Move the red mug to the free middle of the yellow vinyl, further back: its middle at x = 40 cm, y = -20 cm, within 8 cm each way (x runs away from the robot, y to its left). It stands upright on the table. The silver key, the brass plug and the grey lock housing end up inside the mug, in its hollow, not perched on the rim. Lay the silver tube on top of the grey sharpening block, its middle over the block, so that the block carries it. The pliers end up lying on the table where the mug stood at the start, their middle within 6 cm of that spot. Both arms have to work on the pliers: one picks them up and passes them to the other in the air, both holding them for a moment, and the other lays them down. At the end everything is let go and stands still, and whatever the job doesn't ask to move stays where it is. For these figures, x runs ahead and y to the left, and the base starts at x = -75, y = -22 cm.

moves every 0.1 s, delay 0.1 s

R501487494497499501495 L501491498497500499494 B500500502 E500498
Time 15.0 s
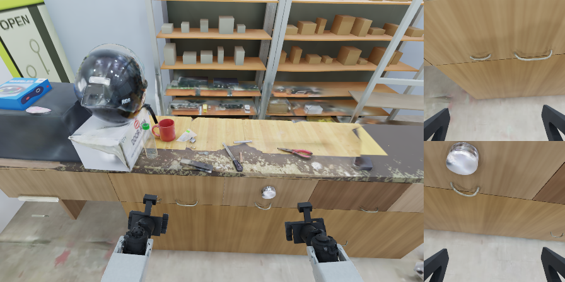C539 R589692358507564577599486503090e582657208 L446689362495561579599514496089e451657212 E500540

R503475487495498501494 L505483496493499498494
R505458481493497501487 L507470495490499497484
R509452477491496500491 L506461496489499497488
R513455469491496500486 L502461493488498497482
R508467483494498499491 L500472498492499499489e371455527
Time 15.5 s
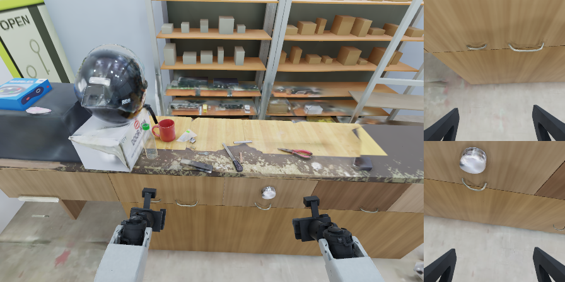C539 R588677352500571570599491509072e589655207 L449680360497571571600508496068e448656215 E500540

R507462477490497499495e653430520 L497471492486499499494e357446539
R508449468486495499491e666411529 L496465486481498499491e354435552
R512432460483494499491e673391536 L497456481476497498491e355423562
R513439460483494499490e659392536 L496460481478498499494e369424559
R513431450479493499500e660375538 L493454476473498500500e374416563
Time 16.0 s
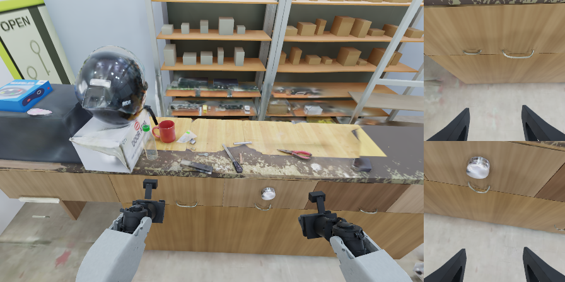C539 R586665349497572569599494511054e611643208 L450668361501573568600503496050e421645222 E500540

R513442450479494498500e645378536 L490465473475498501500e378408560
R514432442476493498500e642367537 L489459471472497501500e341328596
R516443446478494497500e628375535 L485468472475497502500e357336590
R517435439475493497500e622369533 L478465468472497503500e367325590
R516444443477494497500e608375530 L465473465473494504500e381334577
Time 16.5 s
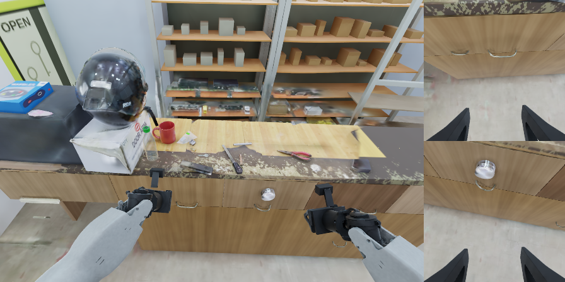C539 R587654344491577563599498516050e636628213 L461659362509578562599498488050e400631238 E500540

R517452448480495496500e595383528 L453480463473492505500e393344565
R518442444478495496500e589377525 L447475460470491506500e401341560
R517450450481496496500e576386522 L442480460472490506500e411351550
R516458457484497496500e564397519 L439483462474489507500e421362541
R515466465487498496500e553409517 L437486464476488507500e430373533
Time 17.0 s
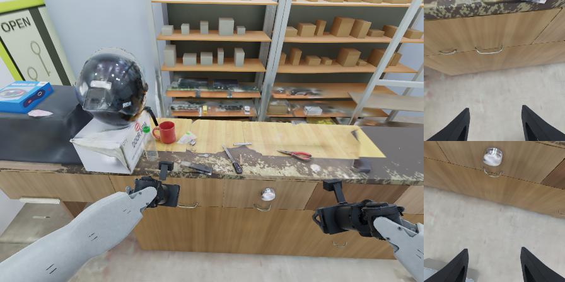C539 R588645337488583554598500521050e653609218 L466654361512582556599497483050e388616250 E500540

R514475472490499496500e542423514 L436489467479487506500e438384526
R514468474490499497500e536426511 L438482468479492507500e444390521
R514460476491498498500e530430507 L441474469479497508500e450397518
R512466485495498498500e522447505 L447466471479502508500e457403516
R510477494499499497500e514464504 L453460473480507508500e462409514
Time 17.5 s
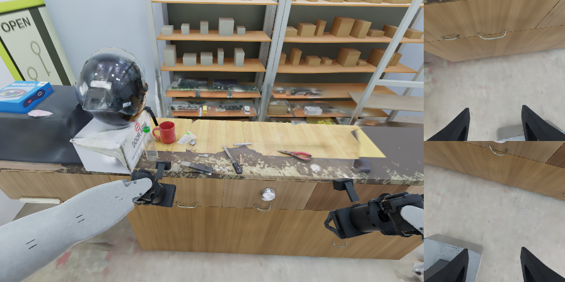C539 R590635327487590541597504524050e665586222 L462652357510588546599498483050e379599258 E500540

R505492498 L460455475481511508500e468415513
L466451477481515508500e473421513
R498500498 L472448479482518508500e477415516
R499501498e504489504 L477445480482520507500e481392522
R499501497e504487504 L482443481482522507500e486373527
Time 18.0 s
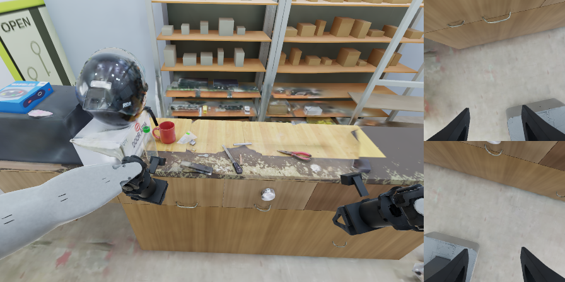C539 R592631327489591541597501524050e668577223 L456645353507593535597502475050e373583262 E500540

R501496500 L486442480485521506500e488375523
R504491504 L484446482486520506500e490379521
R502498501e500476503 L480449484485519506500e492383518
R499503496e499472503 L478454485485517506500e494389516
R500498499 L479459486489515505500e495398512
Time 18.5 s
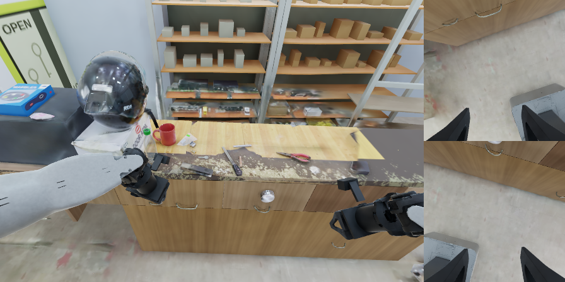C539 R591638326488591540597501525050e669578224 L458642351509596528593502464050e372573267 E500540

R502490508 L478470488489513505500e497411511
L479480490488513505500e500424511
R497508494 L481485492492511504500e501437509
R497507494 L484491497494508504500e504450510
R500502500e497476503 L490492501495506504500e506463510
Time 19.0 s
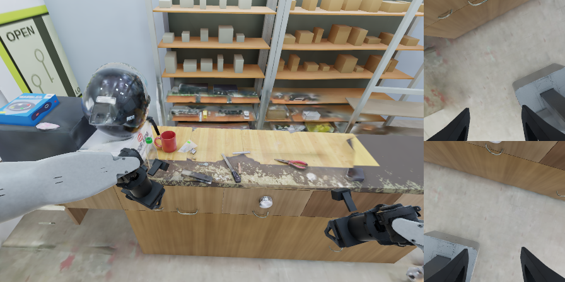C539 R592647328489591540597501525050e669580227 L454645347509598518588501453050e372561270 E500540

R501502501e497476504 L499488502496505502500
L505488498498504500500
R501498504 L502491497497504501500
R499508497e496486502 L500495499497503502500e505484506
R498511493e495484502 L502495497496504502500e506481506
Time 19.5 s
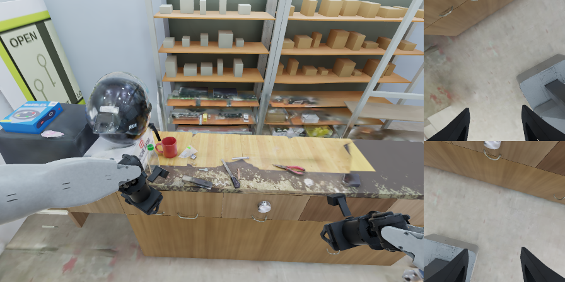C539 R589656326490590542598500522050e661583222 L449653348508599514584501446050e368561275 E500540

R499502498 L503492497498504501500
R501495505 L502491498496504501500
R501502502e493481503 L501493498495504502500e507477507
R501507497e492479503 L500492497495504502500e509475508
R497502497 L502493497496504502500e507479507
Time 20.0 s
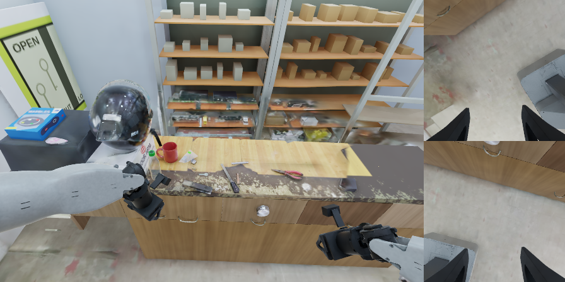C540 R594673327489591539597501524050e667589228 L454664347508599512582500443050e377567275 E500540

R499495505 L502494498496503502500e506485505
L501496499497501502500
R501505497e499502498 L503496498e501497501
R499508496e500507497 L502498499e498502499
R499510495e500509498 Le497505498
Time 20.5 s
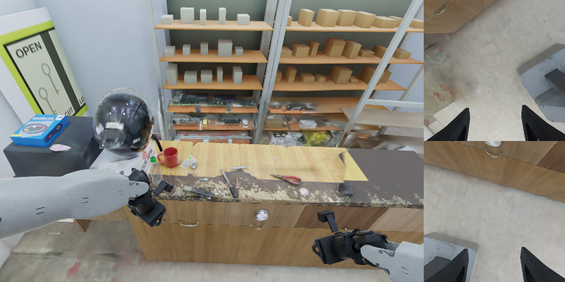C539 R594677330489590541597501525050e666592230 L454670347506599509582500443050e379570275 E500540

R500505499e502508499 Le496507497
R500504500e503507500 Le496508496
R501502500e504505502 Le496508496
R501499502e504504502 Le495508496
R500498501e504504502 Le495507496
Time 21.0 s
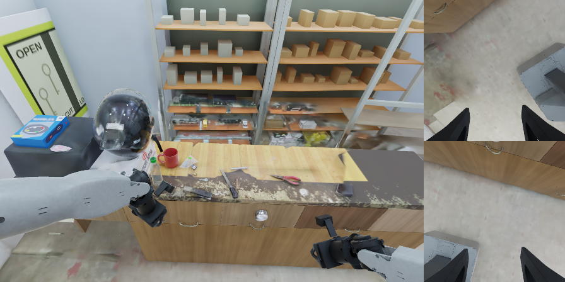C539 R594680329489591541597501525050e665595229 L454671347506599509582500443050e380570276 E500540

R500498501e504503502 Le495507495
Re505503502 Le495507495
Re505503502 Le495507495
B505500500
B510500500
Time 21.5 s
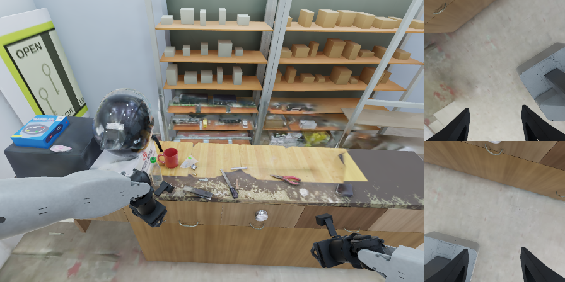C539 R594680329489590541597501525050e665595230 L454671347506599509582500443050e380570276 E500540

B515500500
B518500500
B520500500
B520500500
B520500500
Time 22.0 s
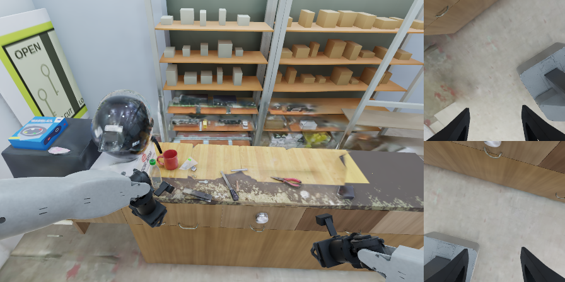C539 R591680327489590541597501523050e661595226 L452671347506599509581500441050e376570277 E500540

B520500500
B520500500
B520500500
B520500500
B520500500
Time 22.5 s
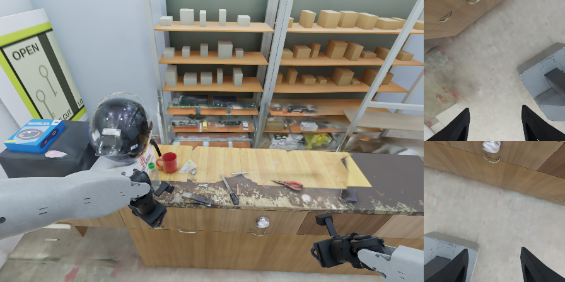C539 R594677329489590541597501524050e664592229 L454669348506599509581500442050e379568278 E500540

B520500500
B520500500
B520500500
B520500500
B520500500
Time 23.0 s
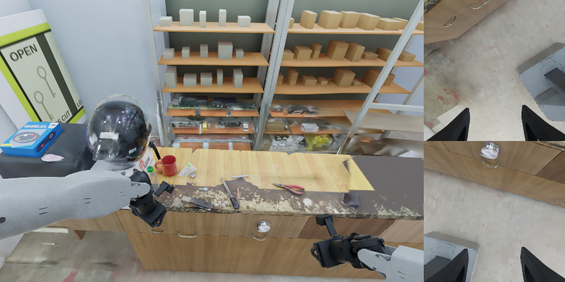C539 R592680327489590541597501523050e662595226 L453671347506599509581500441050e377570278 E500540

B520500500
B520500500
B520500500
B520500500
B520500500
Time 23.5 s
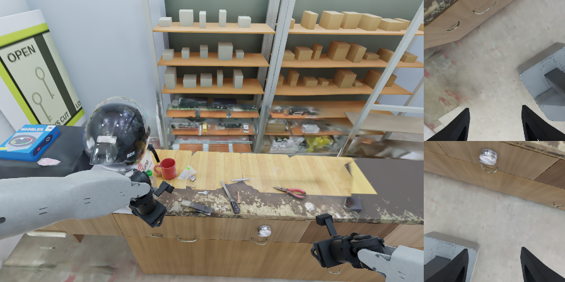C540 R594680329489590541597501524050e665595228 L454671347506599509582500442050e380570277 E500540

B520500500
B520500500
B520500500
B520500500
B520500500
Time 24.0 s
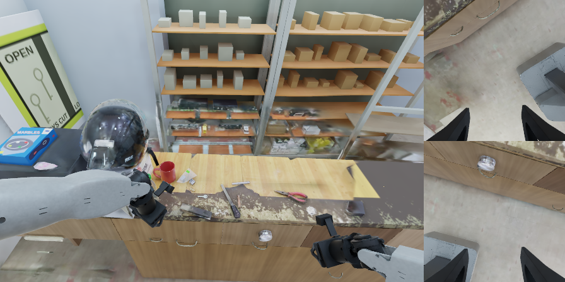C539 R593674330489590541597501525050e664589230 L453666348506599509582500443050e379565277 E500540

B520500500
B520500500
B520500500
B520500500
B519500500
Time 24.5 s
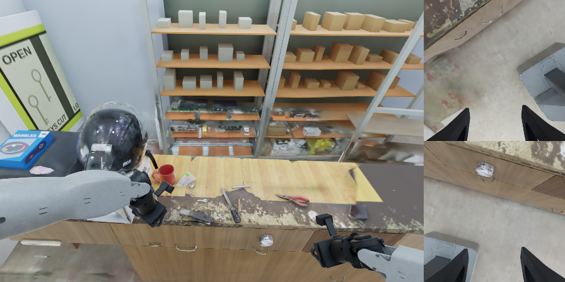C539 R597679331489590541597501525050e668594231 L457670348506599509582500443050e383569278 E500540

B519500500
B519500500
B520500500
B520500500
B520500500
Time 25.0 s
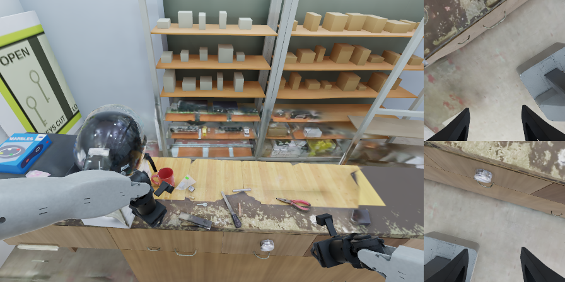C539 R595676326489590541597501525050e666591226 L455668344506599509582500442050e380567274 E500540

B520500500
B520500500
B520500500
B520500500
B520500500
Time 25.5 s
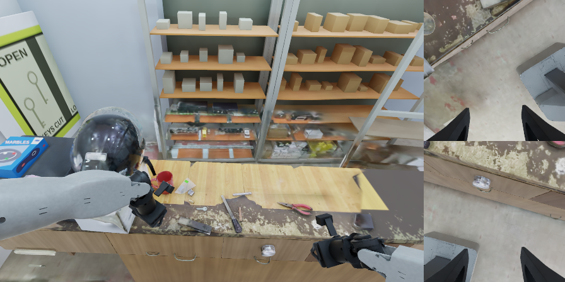C539 R590677329489590541597501524050e660592228 L450669348506599509581500442050e375568278 E500540

B520500500
B520500500
B520500500
B520500500
B520500500
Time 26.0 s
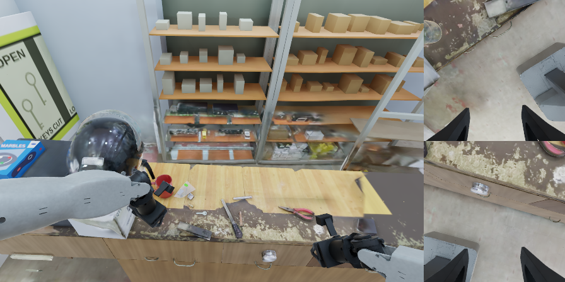C539 R591677330489590541597501524050e662592230 L452668349506599509582500442050e377567278 E500540

B520500500
B520500500
B520500500
B520500500
B520500500
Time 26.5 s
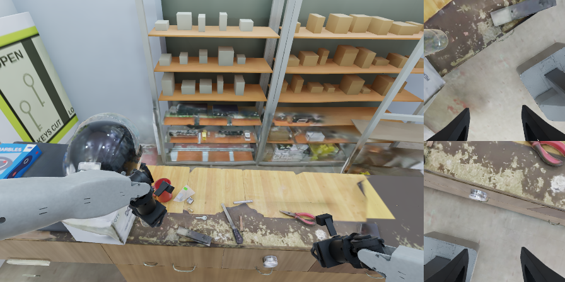C539 R591679331489590541597501525050e663594231 L451671349506599509582500443050e377570278 E500540

B520500500
B520500500
B520500500
B520500500
B520500500
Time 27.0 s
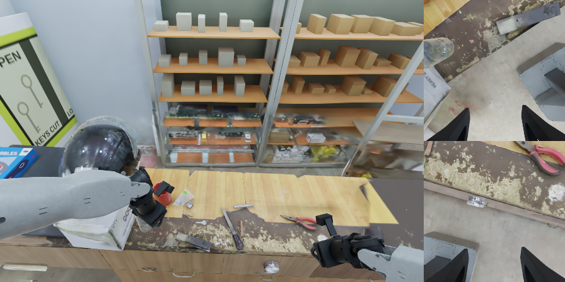C539 R594676325489590541597501524050e664591224 L454668344506599509581500441050e379567275 E500540

B520500500
B520500500
B520500500
B520500500
B520500500
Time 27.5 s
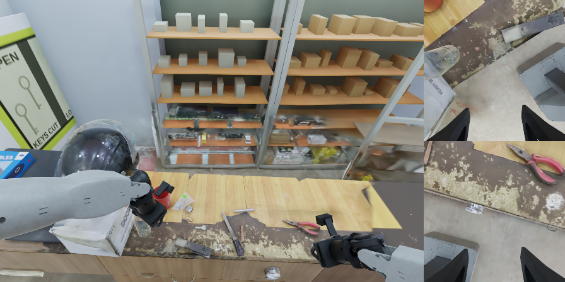C539 R594678329489590541597501525050e665593229 L455669347506599509582500442050e380568277 E500540

B520500500
B520500500
B520500500
B520500500
B520500500
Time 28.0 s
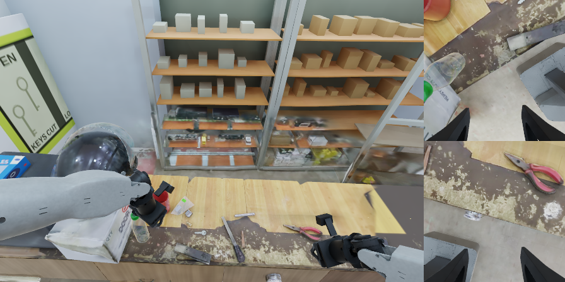C539 R591676325489590541597501524050e662591224 L452667343506599509582500442050e377566273 E500540

B520500500
B520500500
B520500500
B520500500
B520500500
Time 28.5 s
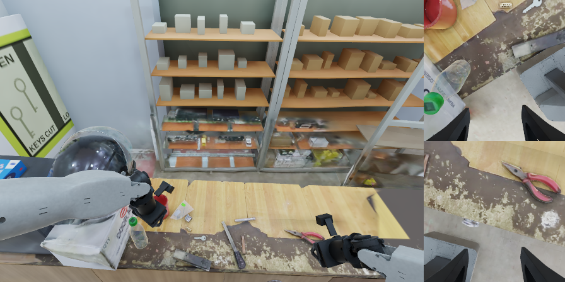C539 R594679329489590541597501524050e664594228 L454670348506599509581500442050e379569278 E500540

B520500500
B519500500
B519500500
B519500500
B520500500
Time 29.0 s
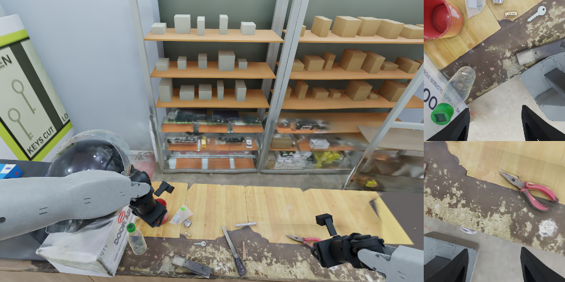C539 R591679328489590541597501524050e661594227 L451671347506599509581500442050e376570277 E500540

B520500500
B520500500
B520500500
B520500500
B520500500
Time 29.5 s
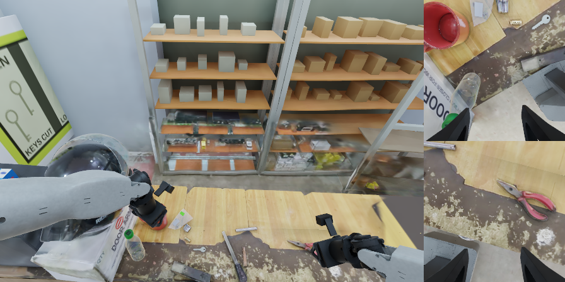C539 R595683328489590541597501525050e666597228 L455674345506599509582500443050e381573274 E500540

B520500500
B520500500
B520500500
B515500500
B510500500
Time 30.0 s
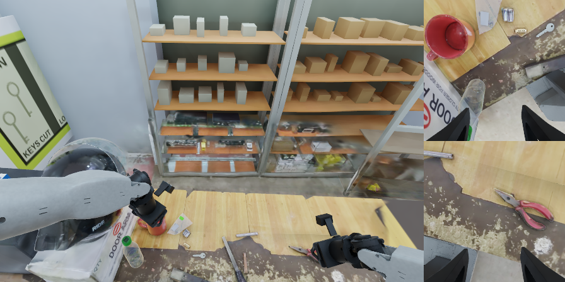C540 R594680328489590541597501525050e666594227 L455671345506599509582500443050e380570274 E500540

B506500500
hold
hold
hold
hold
E500611
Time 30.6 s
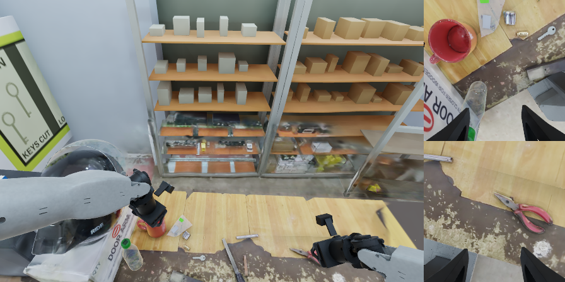C539 R594676324489590541597501524050e665591223 L455667342506599509582500442050e380566272 E500542

E500611
E500572
E500515
hold
hold
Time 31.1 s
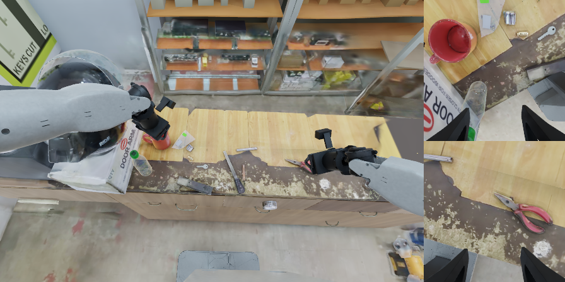C561 R593674328489590541597501525050e664589227 L454665346506599509582500442050e380566275 E500562

L500510510502497499500
L500522519503494498500
L500531523503492498494e511532501
L501532521503492498494e512539498
L501536521504491497500e513541496
L498543522503490498500e516540499
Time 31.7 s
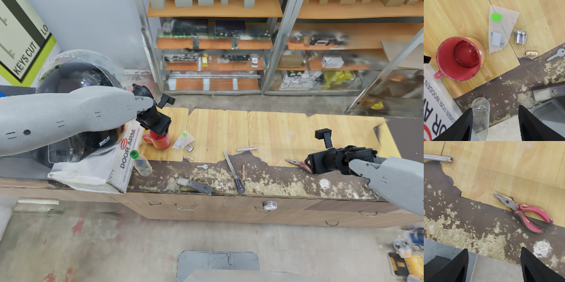C561 R593674328489590541597501525050e664589227 L454674357509598516587500451044e383574277 E500562

L497542520503491498500e517535501
L500536513502493498500
L502526509501495499500
L502512506
L503507507501498499500e506511499
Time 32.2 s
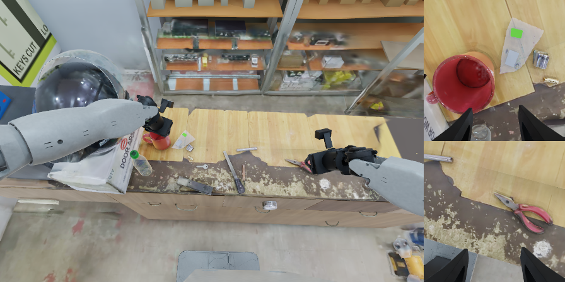C561 R593674328489590541597501525050e664589227 L452689363508598520592501461044e389585277 E500562

L501507507e505511497
L500513502
L500515496499500500500
L501512497
L501507502501499500500
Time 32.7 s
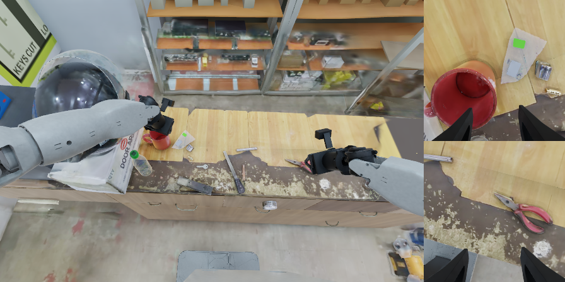C561 R593674328489590541597501525050e664589227 L453693366509597522593499463044e392589277 E500562

L501506503
L502507502
L501505501
L500502500
hold
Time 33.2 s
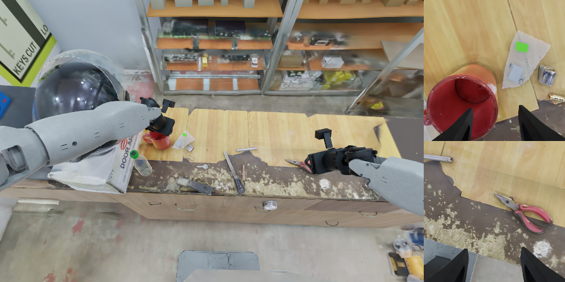C561 R593674328489590541597501525050e664589227 L453695368509597523593500464044e393591278 E500562

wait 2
L500508498500499499500
L500514497
L500516495
L501514496
L502509499
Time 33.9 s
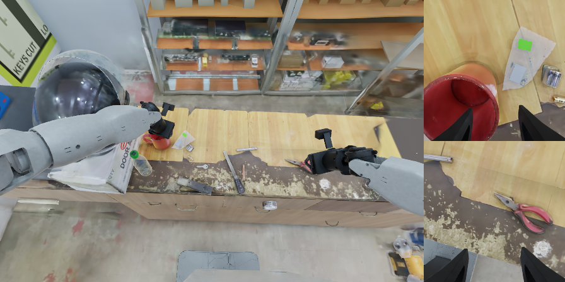C561 R593674328489590541597501525050e664589227 L453700366509597523594499465044e394593277 E500562

L501507501e504509497
L501506501e504509496
L501510497
L501508496
L501504498
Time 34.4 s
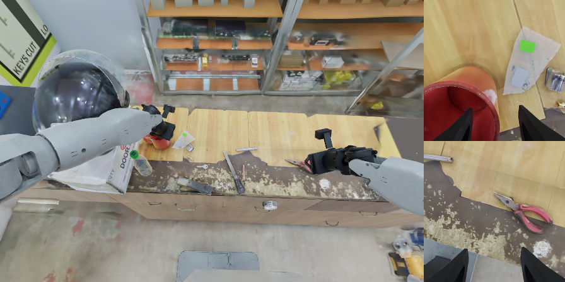C561 R593674328489590541597501525050e664589227 L453703367509597524594499465044e396596277 E500562

L501503499
L500501501500500500460
L501501500500500500460
L501500500500501500470
L501499499500501500491
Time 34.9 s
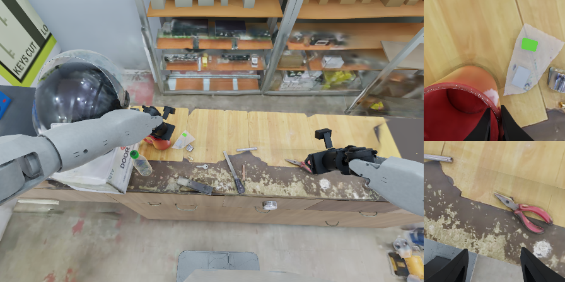C561 R593674328489590541597501525050e664589227 L453704367509597524594500465009e397596277 E500562

L502499499500500500493
L502500499500500500492
L501500500500500500493
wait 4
L503485500
L504469501
L516469504
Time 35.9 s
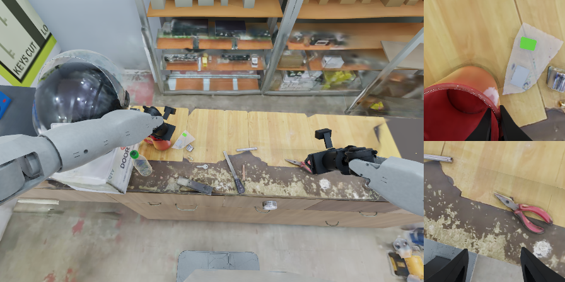C561 R593674328489590541597501525050e664589227 L454704365509597522593500464008e397596277 E500562

L525471515
L525476522503499501493
L534483518
L540489515
L540492515
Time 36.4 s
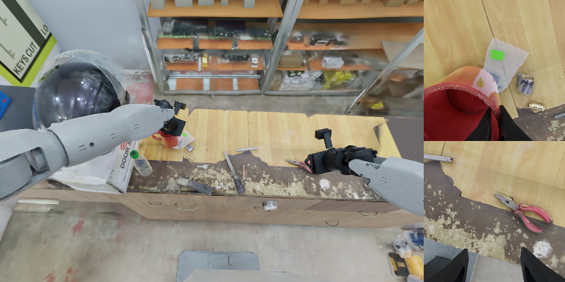C561 R593674328489590541597501525050e664589227 L466697367509597522593499464008e400596280 E500562

L526491512
L523491514e515496514
L526492514e519496516
L530489521
L524488517
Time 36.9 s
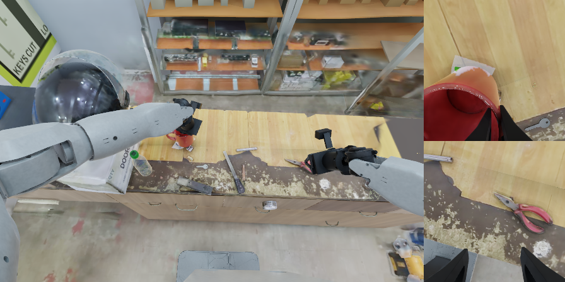C561 R593674328489590541597501525050e664589227 L481699371508598521594500465008e412599287 E500562

L531487515
L532490515
L534491517
L525490514
L528489513
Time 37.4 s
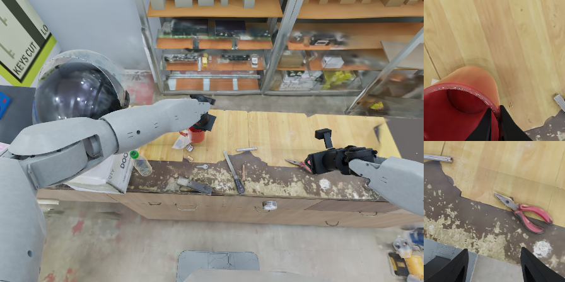C561 R593674328489590541597501525050e664589227 L496698374508597522593500464008e422601292 E500562

L529490515e525495513
L532491518e531495515
L525488516
L529487516
L530490515
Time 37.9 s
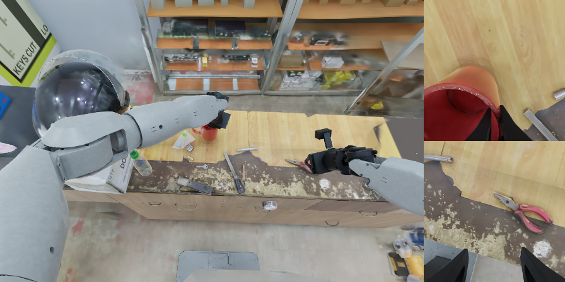C561 R593674328489590541597501525050e664589227 L510698377509597521593499464008e435602296 E500562

L530493517
L523490512
L519496510
L511503510
L505507511
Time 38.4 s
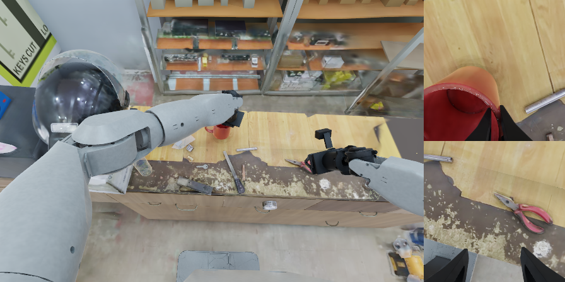C561 R593674328489590541597501525050e664589227 L523698379511597521593498463008e446603298 E500562

L503505508
L501503506
L500502507
L500501507
L499501506
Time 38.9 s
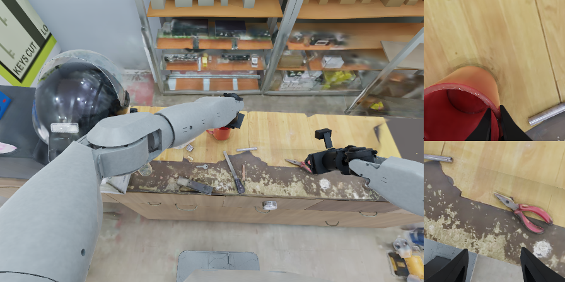C561 R593674328489590541597501525050e664589227 L524704381509597521593499464008e452605298 E500562

L497501506
L496502505
L496503505
L495500505501499500521
L495499504501499500521
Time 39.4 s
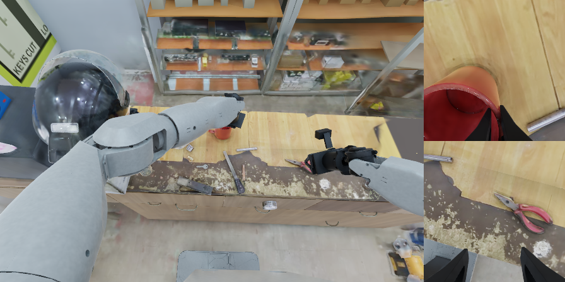C561 R593674328489590541597501525050e664589227 L525704383510597523593498464009e455605298 E500562

L494499502500500501517
L495499502
L495498502
L496498502
L498498501
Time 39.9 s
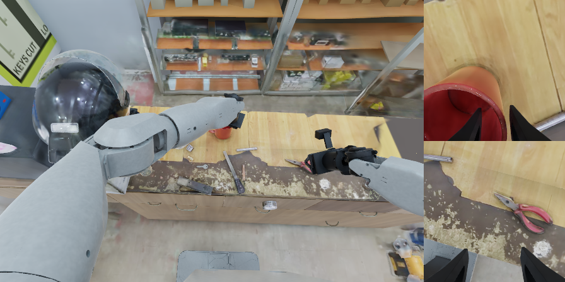C561 R593674328489590541597501525050e664589227 L525705383510597523593499464027e454605298 E500562

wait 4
R504502502501496501500 L500485500
R509504504502491503500 L500472500
R517508505503488503500 L496463499501497498500
R524509507504486502500 L488459501502495497500
R519504507504492500500 L487475499501496498500
R518503507504492501500 L480483494502492496510
